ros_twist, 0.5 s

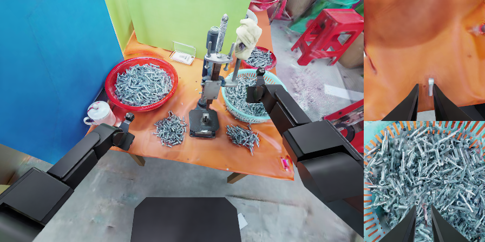R 686 -292 85, 55 0 -83, -1 -100 0, 20. L 490 256 20, 25 -9 -96, -41 -91 -2, 20. Base. Camera 217 24 674, 50 0 -87, 0 -100 0

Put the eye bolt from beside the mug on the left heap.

right_twist: {linear: {x: 0.000, y: 0.000, z: 0.000}, angular: {x: 0.00, y: 0.00, z: 0.00}}
right_gripper: {position: 0.020}
left_twist: {linear: {x: 0.006, y: -0.001, z: 0.000}, angular: {x: 0.00, y: 0.00, z: -0.01}}
left_gripper: {position: 0.021}
cmd_vel: {linear: {x: 0.000, y: 0.000}, angular: {z: 0.000}}
